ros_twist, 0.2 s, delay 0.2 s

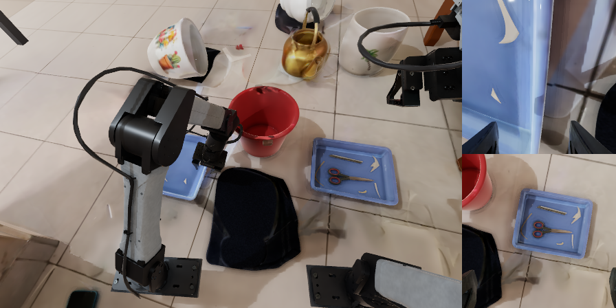R 275 -281 438, 46 -2 -89, 0 -100 2, 98. L 329 168 65, -10 39 -92, -15 -92 -37, 50. Camera -3 0 712, 51 11 -85, 6 -99 -9

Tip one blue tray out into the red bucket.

right_twist: {linear: {x: 0.000, y: 0.000, z: 0.000}, angular: {x: 0.00, y: 0.00, z: 0.00}}
right_gripper: {position: 0.098}
left_twist: {linear: {x: 0.000, y: 0.016, z: -0.047}, angular: {x: 0.00, y: 0.01, z: 0.00}}
left_gripper: {position: 0.050}
